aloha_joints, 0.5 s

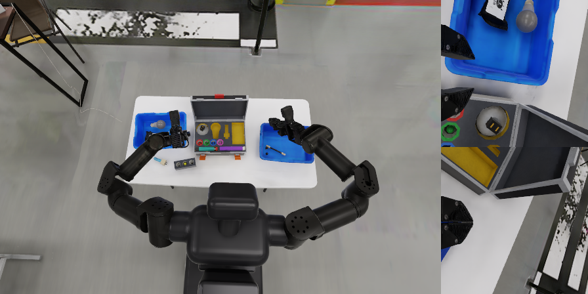R joints -77 -67 86 -102 -84 30 -5, 569 -233 200, 61 37 -71, 52 -86 0, 0. L joints -41 57 -42 -111 128 37 78, 473 259 173, 41 8 -91, 22 -98 1, 39. Camera 26 19 1330, 31 2 -95, 5 -100 0
[-0.719, 0.993, -0.735, -1.940, 2.240, 0.645, 1.370, 0.38, -1.342, -1.167, 1.508, -1.779, -1.472, 0.529, -0.087, 0.00]

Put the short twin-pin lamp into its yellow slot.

[-0.518, 1.129, -0.689, -2.147, 2.246, 0.179, 1.492, 0.46, -1.342, -1.167, 1.508, -1.779, -1.472, 0.529, -0.087, 0.00]
